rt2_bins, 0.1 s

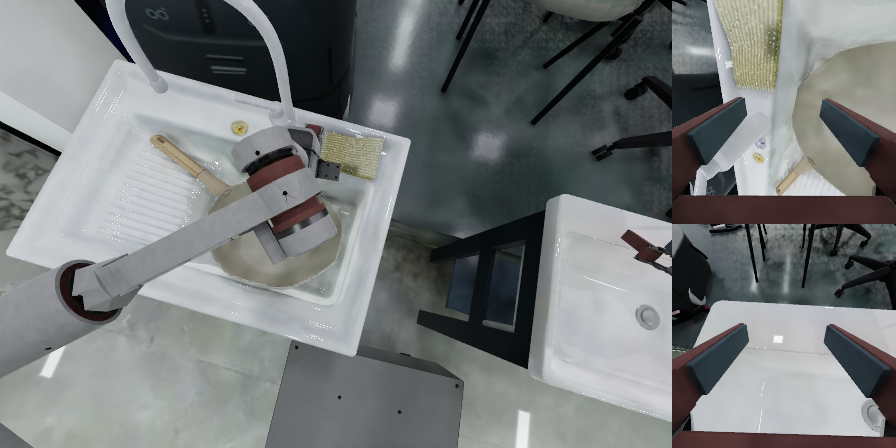R 694 -385 216, 71 1 -70, 1 -100 -1, 78. L 672 284 231, 38 2 -93, -92 -5 -38, 78. Base. Camera 464 206 714, 23 2 -97, 22 -97 3

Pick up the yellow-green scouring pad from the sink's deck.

0 128 128 128 128 128 128 0 128 128 128 128 128 128 2 132 129 127
